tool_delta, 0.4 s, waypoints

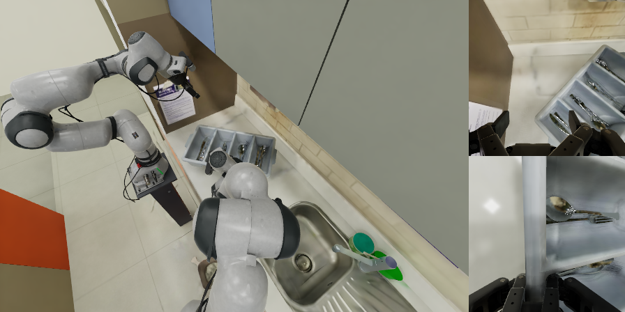R -26 923 546, 10 91 41, 21 -42 88, 22. L -204 616 826, 43 86 27, 51 2 -86, 89. Camera 1009, 0 82 57, 100 0 0

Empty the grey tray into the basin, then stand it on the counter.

R497500493502501500478
